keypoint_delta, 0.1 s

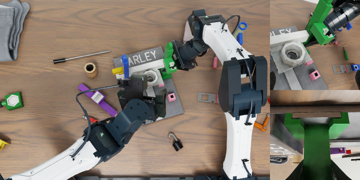R 105 860 386, -68 71 -21, 29 0 -96, 26. L 44 732 250, 44 46 77, 87 -41 -25, 90. Camera 925, 0 95 33, 100 0 0

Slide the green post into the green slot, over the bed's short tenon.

R500501500504496474489496523 L500500500504498499496502501
